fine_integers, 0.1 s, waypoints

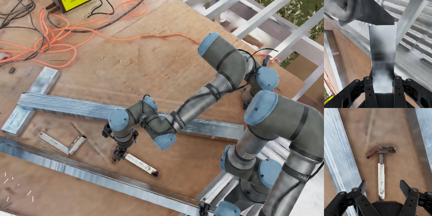R 629 220 131, 0 0 -100, -38 -93 0, 88. L 263 422 72, 9 -53 -84, 11 84 -53, 44. Camera 393 636 1287, 9 -50 -86, -99 -17 0
62877,21983,13052,30799,-6057,-7,8760,26251,42230,7212,1205,29073,-8380,4363

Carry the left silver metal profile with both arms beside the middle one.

62927,22010,13132,30844,-5983,-7,8726,26040,41318,7457,1716,29634,-4702,357
